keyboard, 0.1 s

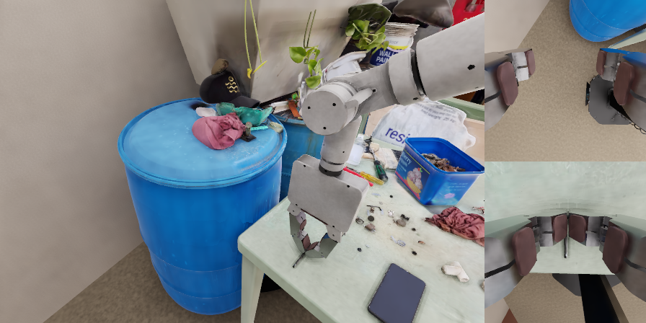R 180 568 392, -1 100 1, 71 1 -71, 13. L -511 307 212, 2 96 30, 100 -2 0, 102. Base. Camera 578, 0 56 83, 100 0 0

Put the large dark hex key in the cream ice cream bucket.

R> d1 q1 x1
